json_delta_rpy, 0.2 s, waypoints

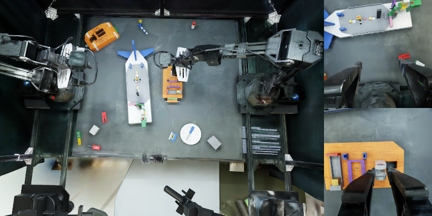R 88 -63 70, 0 38 -93, 100 0 0, 18. L -3 267 256, -1 -48 -88, -100 0 1, 60. Camera -248 -16 963, 18 0 -98, 3 -100 0

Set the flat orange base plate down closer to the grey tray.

{"right": {"position": {"x": 0.0, "y": 0.3, "z": -7.2}, "rotation": {"roll": -0.1, "pitch": 0.1, "yaw": -0.4}, "grip": 0.00}, "left": {"position": {"x": 0.1, "y": 0.0, "z": 0.1}, "rotation": {"roll": 0.1, "pitch": 0.1, "yaw": 0.0}, "grip": 0.94}}
